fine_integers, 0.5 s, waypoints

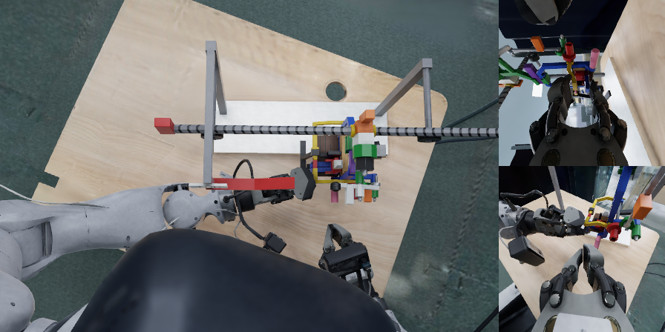R 275 -121 171, 72 62 -32, 65 -76 1, 0. L 345 -54 141, 56 -83 -2, -1 2 -100, 30. Camera 193 9 1092, 15 6 -99, 37 -93 0
27549,-12096,17076,-21260,-7937,-15295,0,34492,-5360,14063,-5803,18970,-18633,3025

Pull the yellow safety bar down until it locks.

27539,-12084,17075,-21245,-7961,-15268,0,34455,-5612,13091,-5714,19039,-18696,3040
